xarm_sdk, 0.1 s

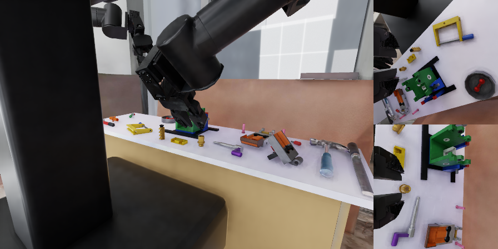R 126 -146 82, 70 5 -71, 6 -100 -1, 24. L 236 134 245, -12 -50 -86, 85 -49 17, 20. Camera -368 -459 231, 80 55 -25, 57 -82 0
right.set_servo_cartesian([126.4, -146.3, 82.0, -179.6, -44.8, 3.1])
right.set_gripper_position(244)
left.set_servo_cartesian([236.0, 134.3, 244.7, 168.7, 29.3, 54.5])
left.set_gripper_position(208)

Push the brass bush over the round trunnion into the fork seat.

right.set_servo_cartesian([123.1, -149.3, 79.7, -179.7, -45.1, 3.0])
right.set_gripper_position(247)
left.set_servo_cartesian([236.0, 134.4, 244.8, 168.7, 29.3, 54.4])
left.set_gripper_position(213)
